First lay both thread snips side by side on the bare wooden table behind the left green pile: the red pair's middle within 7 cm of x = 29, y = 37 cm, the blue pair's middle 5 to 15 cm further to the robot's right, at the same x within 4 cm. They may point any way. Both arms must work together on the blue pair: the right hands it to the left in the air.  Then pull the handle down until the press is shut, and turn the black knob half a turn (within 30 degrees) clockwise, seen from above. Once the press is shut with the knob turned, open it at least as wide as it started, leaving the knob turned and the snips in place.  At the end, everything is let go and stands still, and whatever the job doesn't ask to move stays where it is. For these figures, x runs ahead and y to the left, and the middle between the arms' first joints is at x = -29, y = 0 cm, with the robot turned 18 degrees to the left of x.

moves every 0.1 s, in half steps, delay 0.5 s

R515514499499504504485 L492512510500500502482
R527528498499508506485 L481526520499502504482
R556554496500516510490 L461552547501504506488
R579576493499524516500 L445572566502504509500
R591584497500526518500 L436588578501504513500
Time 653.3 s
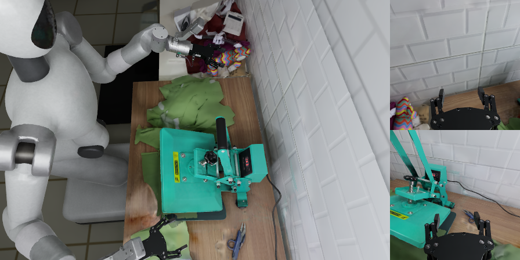C563 R488695269586527542545497411071e367711277 L530697432596526491490503400071e400722443

R595584498500526518500 L434590576501506513500
R597584499498526518500 L435594582501504513500
R597584499498526518500 L433596582501504515500
R585590502500524516500 L431594579501504515500
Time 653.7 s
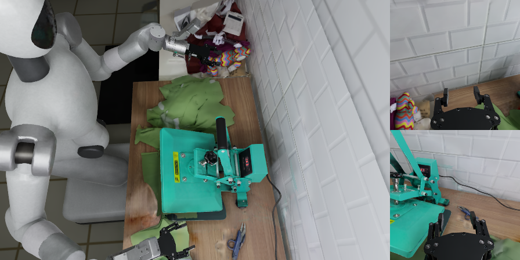C563 R499707267588536530533499406056e372713277 L524706440595530489487502401054e391721447

R577596503501524515500 L433592580501504513500
R556600504501520513500 L433592580501506515500
R539598507502516511500 L431592581501506515500
R526584504502512509500 L434592578501504513500
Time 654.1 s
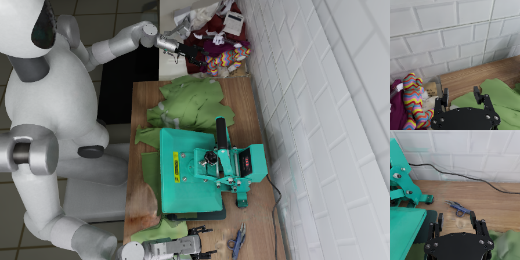C563 R517727265586550510512500401056e386717281 L511723455591537484482501402054e375718455

R519570506503510507500 L435594574499504512500
R514544503501508504500 L447598556499504512500
R509526506 L456602542501504513500
R506508501 L468606514499506512500
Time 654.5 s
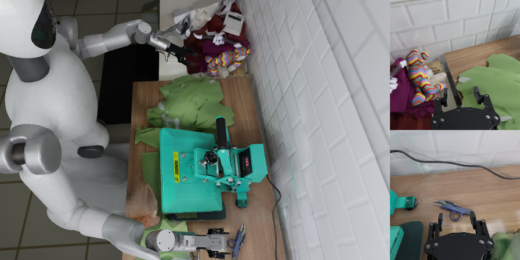C563 R529749264581558497496499400056e398721288 L497741470587544479477500403054e365712461

L479604502500504510500
L488590487498504508500
L494578480
L500558482
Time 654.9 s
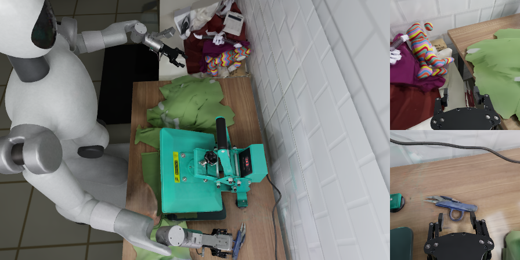C563 R532759265579561493491500400056e402722292 L486761482582551476473498404054e363710464

L501544484
L502526490
L502518492
L501510496
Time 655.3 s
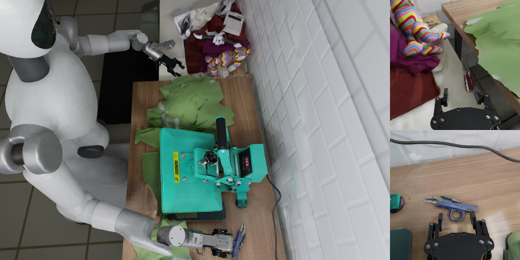C563 R532759265579561493491500400056e403722292 L483779481579555474471497404054e366712463

L500504498
hold
hold
L504502499502500500495
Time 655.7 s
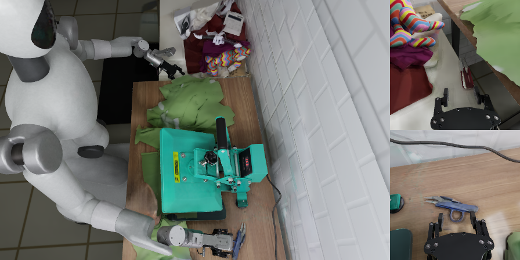C563 R532759265579561493491500400056e403722292 L483786478579556474471496404054e369714461

L507504495502500500495
L510502494
L508504493
L507504495
L507504495
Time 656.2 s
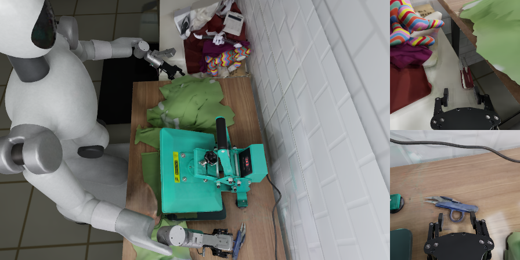C563 R532759265579561493491500400056e403722292 L483787478579556474471497404052e370714461

L507504495
L507504495
L508504493
L508504493
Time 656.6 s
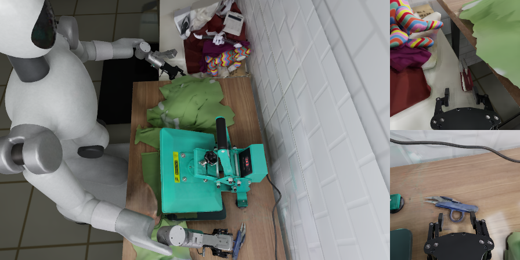C563 R532759265579561493491500400056e403722292 L485787477579556474471497404049e371714461

L508504493
L507504495
L507504495
L507504495
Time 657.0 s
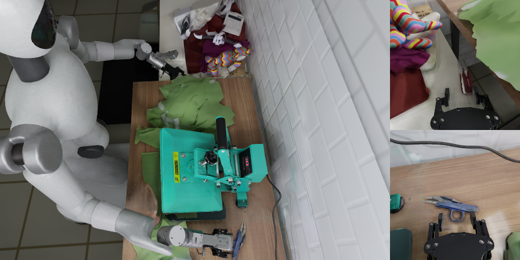C563 R532759265579561493491500400056e403722292 L487788476579556474471497404049e372715460

L507504495
L507504495
R502504500 L507504495
R502508500 L507504495500498500500
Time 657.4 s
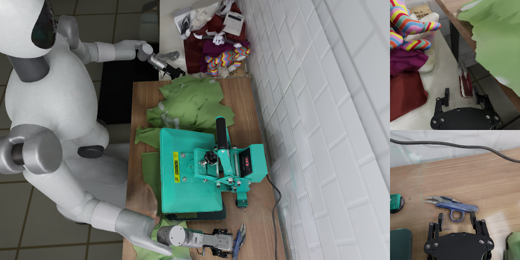C563 R532759265579561493491500400056e403722292 L488788475579556474471497404049e373715460

R502510500500502502500 L508504493
R502508498 L508504493
R504508501 L507502495
R504508501 L507504495
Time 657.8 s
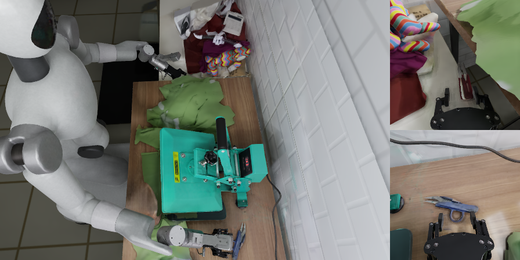C563 R532760265579561493491500400056e403722292 L490789474579556474471497404049e375716459

R504508501 L508506493
R504508501 L507504495
R502508500 L507504495
R502508500 L507504495
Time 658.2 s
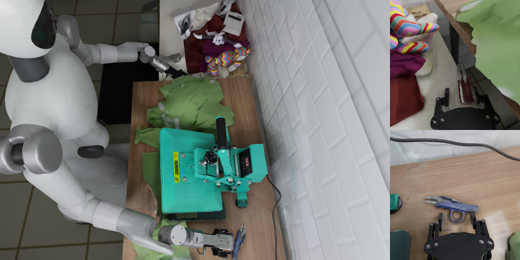C563 R532761265578562492490500400056e404722293 L491789473579556475471497404049e376717459

R502508498 L510504494
R502506500 L507502497
R502506500 L505504497
R502508500 L503508497
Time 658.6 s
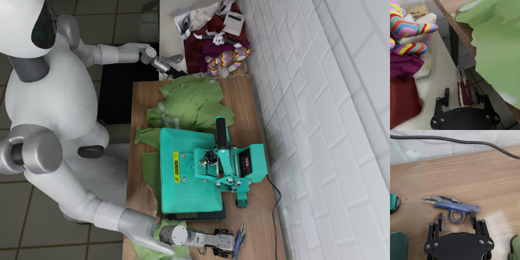C563 R533763265578562492490500400056e404722293 L493790472579556475472497404049e377717458

R500506500 L503506497
R500506500 L502506500
R500508500 L500508500
R500510500 L500510498
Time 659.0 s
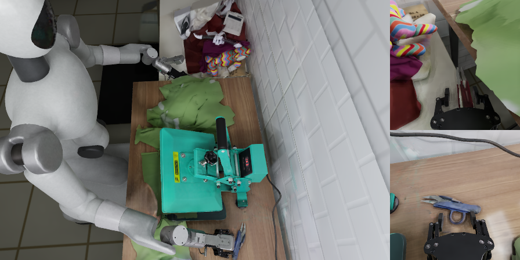C563 R534765265578562492490500400056e405722293 L494791471579556475472497404049e379717458

R500510500 L500510498
R498512500 L500510500
R500500500 L500500500
R500500500500500500500 L500500500
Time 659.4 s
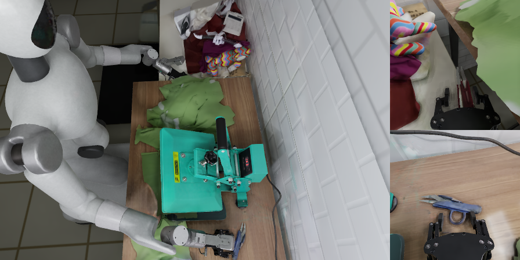C563 R534766265578562492490500400056e405722293 L495793471579556475472497404049e380718458

hold
hold
R498504500 L500504500
R498504500 L498508500
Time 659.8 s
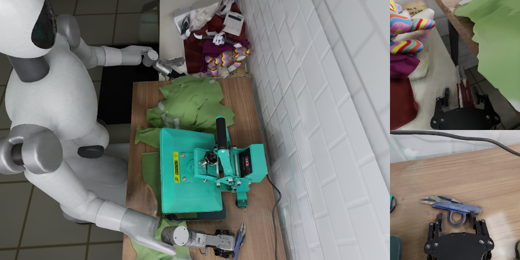C563 R534766264579561492490500400056e405722293 L495794471579556475472497404049e381718457

L496510499
L494514499
L500500500500500500500
L500500500
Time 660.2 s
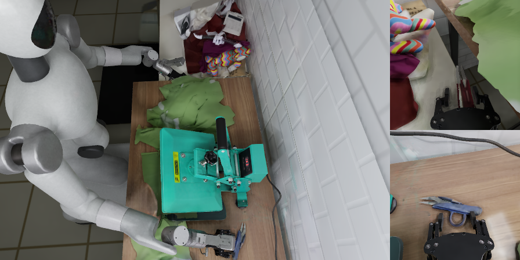C563 R535766264579561492490500400056e406722293 L495794471579556475472497404049e381718457

hold
hold
hold
L497504497
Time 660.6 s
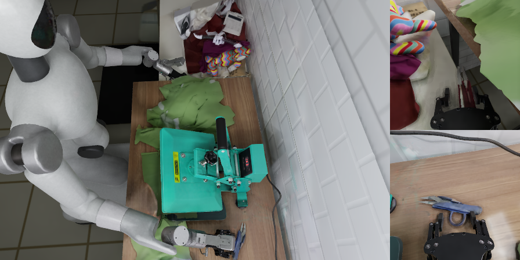C563 R535766264579561492490500400055e406722293 L496794471580555475472498404049e382718457

R498504500 L497504495
L497504495
L497504495
L497504497
L497504497
L497504497
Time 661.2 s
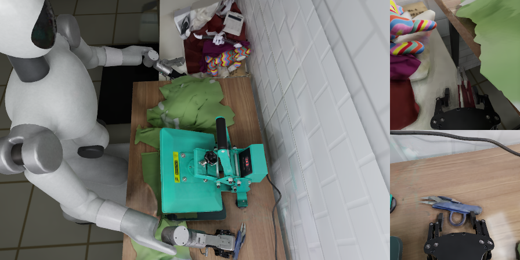C563 R535766264579561492490500400055e406722293 L496794471580555475472498404049e382718457

L497504497
L497504497
L497504497
R500502500500500500466 L498504498500500500467
R500502500500500500466 L498504498500500500467
R498502502502500500478 L498504500500500500478
R498502502502500502488 L498502502500500500488
R500502502500500502488 L498502502500500500488
R500502502500500500488 L498502502500500502488
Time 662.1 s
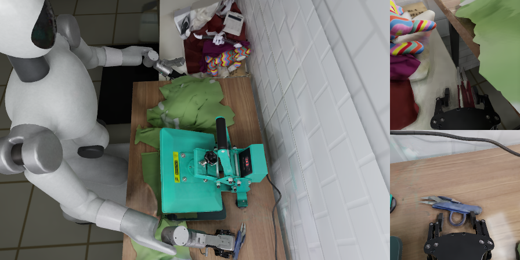C563 R535766264579560492490499400044e405722293 L496794471580554475472498404038e381718457

hold
hold
hold
hold
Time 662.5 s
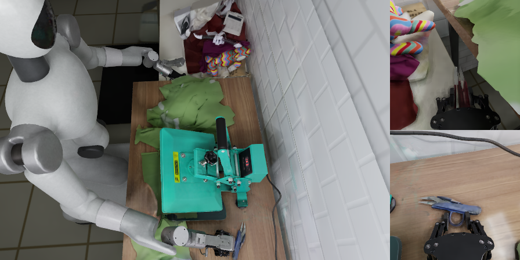C563 R535766264579560492490500400035e405722293 L496794471580554475472498404029e381718457

hold
hold
R501490488498494502490 L497498505
R501476476495488503490 L498494510
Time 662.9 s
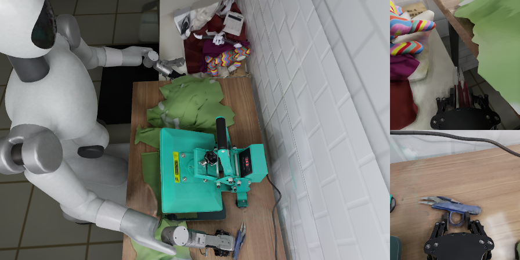C563 R535766264579560492490500400035e405721292 L496794471580554475472498404029e381718457

R502442443489476504490 L486478534
R505410421485466505490 L476464554
R497384430481466504490 L483426560
R488372461481466502490 L489398551503502497490
R476368499483464502490 L497374540503504495490
R464370515483466504490 L501368533503504497490
R461368526483466504490 L513362515503506497490
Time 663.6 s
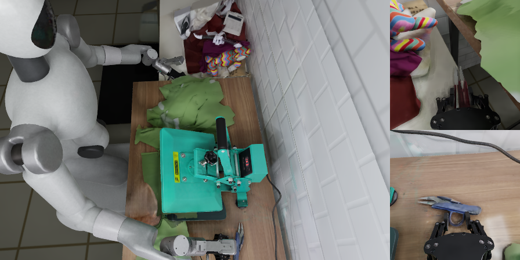C563 R533759257576564503508496400035e405716281 L492792475579556475471497404029e378716460

R461368526483466502490 L522362503503506497490
R461368526483466502490 L534372485503506497490
R461372528483466502490 L542386476505506497490
R457384538487468501490 L564414461503508495490
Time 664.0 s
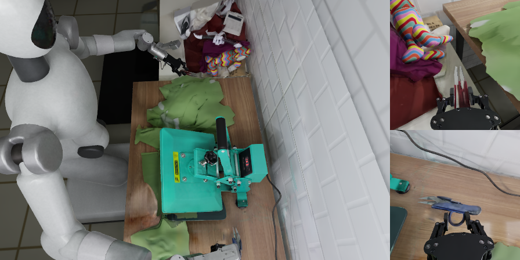C563 R528735256571568516533487407035e404703263 L489771483578556473470497405029e371710466

R451398547491470502490 L583436451503508495490
R442420561498474502490e473438472 L598468436503508497490
R437434570502478500490e467456481 L610484428503508497490
R424466584505480503490 L611494422500508498490
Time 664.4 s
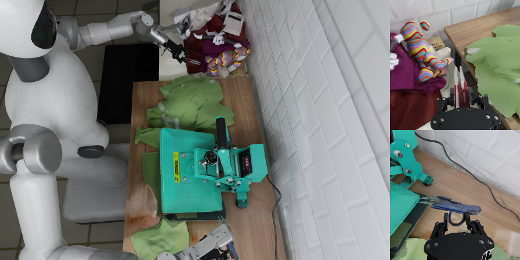C563 R519711263563573527556481419035e401688251 L494748481576558471467497406029e371706472

R419478597514482501490 L613492422501508496490
R420484601518484500490 L613494424501508496490
R422484604516484500490e461520510 L613494422501508496490
R438488607514486501490e471506504 L613492424501508496490
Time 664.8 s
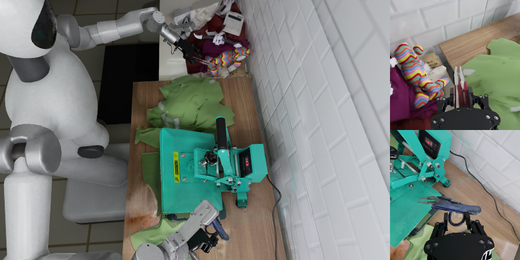C563 R507693275556574538570482431035e398679246 L511743469575559468462498408029e385707472

R448502605510488502490 L613494424501508496490
R471504612510488500490 L596508437501506496490
R490504619509490498490e534508503 L581522450
R514506622505492495490e559500501 L558548470
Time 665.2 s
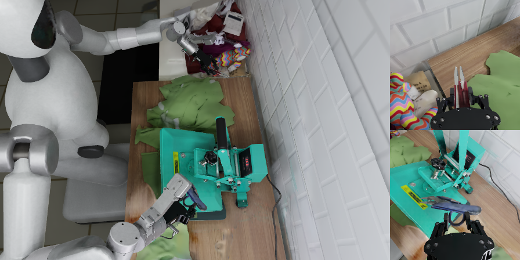C563 R491688296550569553578491438035e392683248 L533746453572559465457499410029e406708466

R527514621503492497490 L542562478
R534510624503492497490 L524552493
R540502627503494495490 L515528497
R541500630506494493490 L512508503
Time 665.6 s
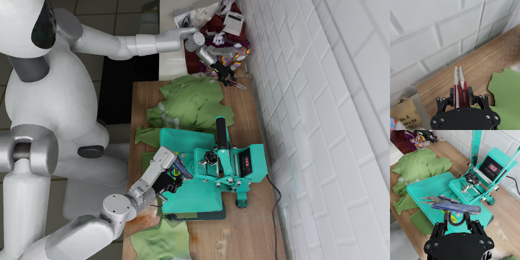C563 R484691319544565562582498443035e394687250 L551752440571559462453500412029e425705456

R542504626504494493490 L510504500
R537504621505494495490e593516561 L510496502
R532502614505494495490e582516565 L510492502
R527500590503496497490 L510488502
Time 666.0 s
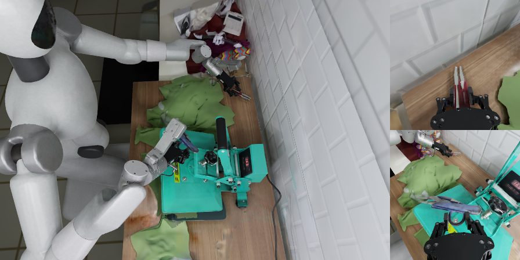C563 R491698344541565564583501445034e410690255 L556764437571559462453500412029e434701449

R520496576505496497490 L508488502
R516494551 L508488502
R508494530e524478503 L508488502
R505492513e516474491 L508488502
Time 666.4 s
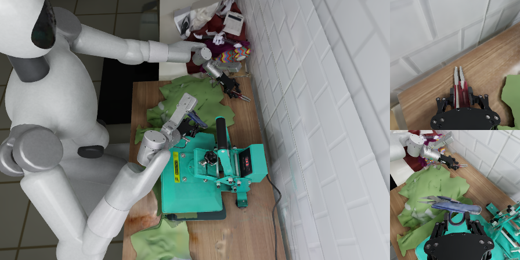C563 R499702366541563566584500446034e427694265 L556766437571559462453500412029e436700448

R509490498 L504492501
R504490499 L502494500
R502490500
R502492500 L499504504
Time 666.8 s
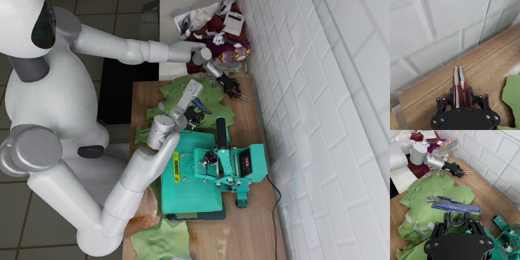C563 R501703378540562568586502448034e435696273 L556766437571559462453500412029e436700448

R502492500 L500502502
R500494500
R500496500
hold
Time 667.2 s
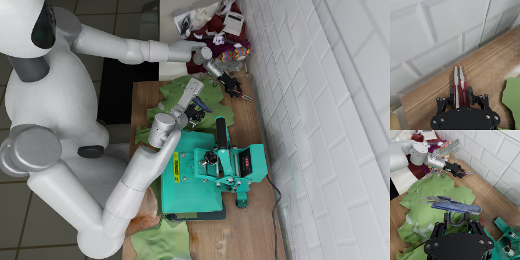C563 R502703378540562567585501448034e436694272 L557764436572558462453500412029e436700448

hold
hold
hold
L500500500500502502518
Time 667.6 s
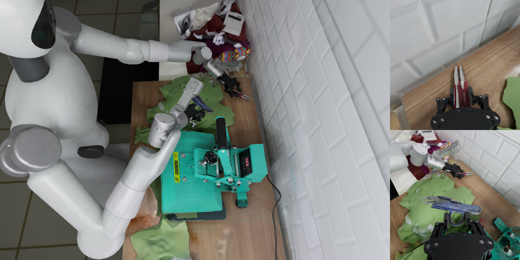C563 R502703378541561568585501448034e436694272 L557765437572559462453500412029e436699448

L500500500500502502518
L500498498502500500513
L498504498
L498506500
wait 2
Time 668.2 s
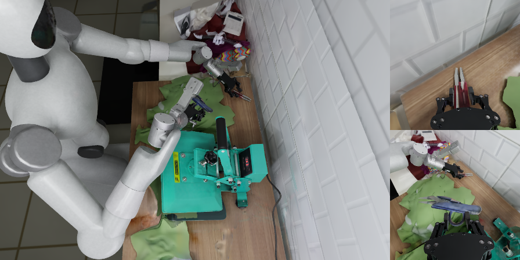C563 R502702378541561568585500448034e436694272 L557764437571559462453500412042e437699448

hold
hold
L496486501
L493472503
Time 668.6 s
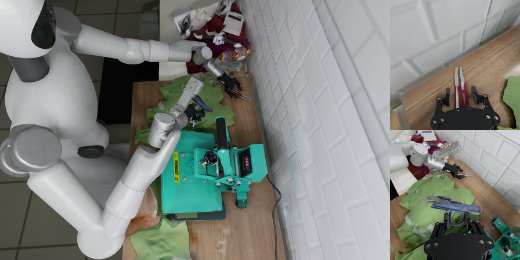C563 R502702378541561568585500448034e436694272 L557765437571559462453500412045e436699448

L484450509
L476430509
L457414491500504498514
L441412471500508500514
L430412456500510500508
L426410453500510500500
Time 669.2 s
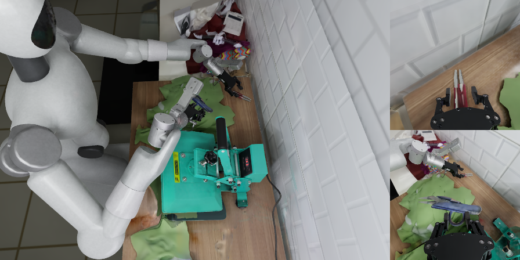C563 R502702378541561568585500448034e436694272 L555759437571560462453500412045e432702451

L425410451500510500500
L427408451500510500500
L427408449502512500500
L429408452502510500500
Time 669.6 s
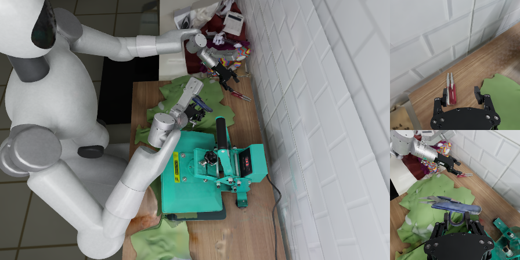C563 R502702378541561568585500448034e436694272 L545740431569560459449500414058e421706458

L429406452500510498500
L427406449500510498500
L427410449500510500500
L431410452502510498500
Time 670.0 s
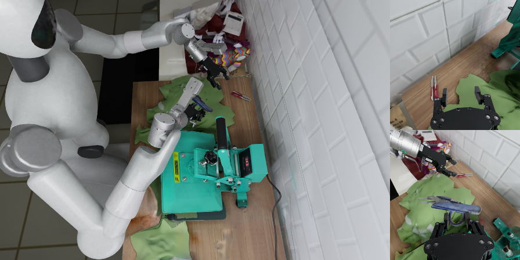C563 R502702378541561568585500448034e436694272 L529722420564561454442499418058e414707463

L418438453506508501500e492394590
L404454444507508504500e487416567
L411482448505508503500e483452539
L426500455504508501500e484482519
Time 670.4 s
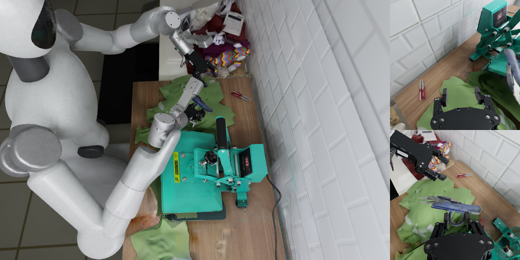C563 R502702378541561568585500448034e436694272 L515703409561560448436498423058e412702470

L457506474
L476506487
L491502496e495484511
Le497482512
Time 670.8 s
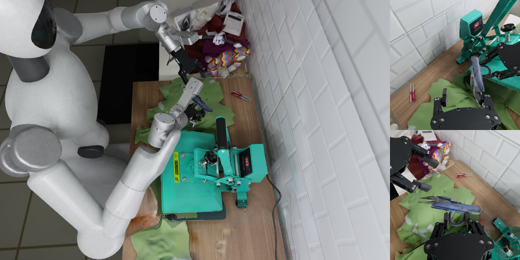C563 R502702378541561568585500448034e436694272 L500694399557562446432498426058e411690481

L503500505
hold
hold
L507508497502500498493
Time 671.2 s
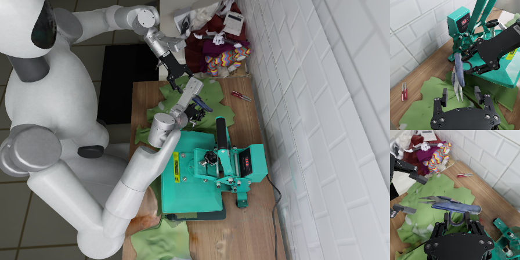C563 R502702378541561568585500448034e436694272 L493695394555562444431497428058e409689483

L513516495502500498493
L521526488500500500495e509484504
L528532486e513480505
L528534492
L524528491
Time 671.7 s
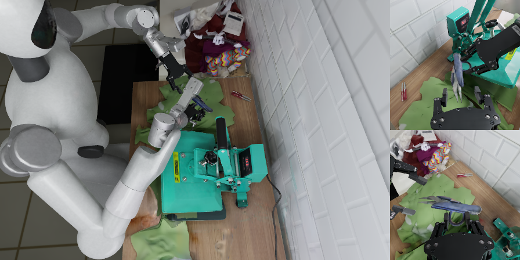C563 R502702378541561568585500448034e436694272 L494696395557562446431500428056e410687484

L514518491
L510512494e507480508
L505504497498498500468e504478511
L505502507502498498468
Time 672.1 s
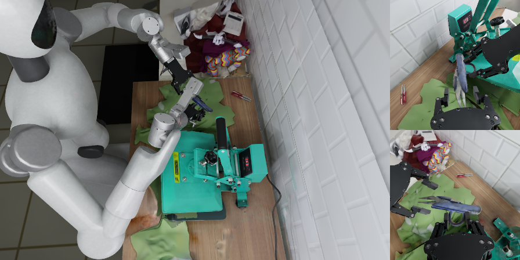C563 R502702378541561568585500448034e436694272 L499701392557562446431500427052e412685484

L502500502502500498479
L505502507502498500488
L505502507500498500488
L505502507500498500488
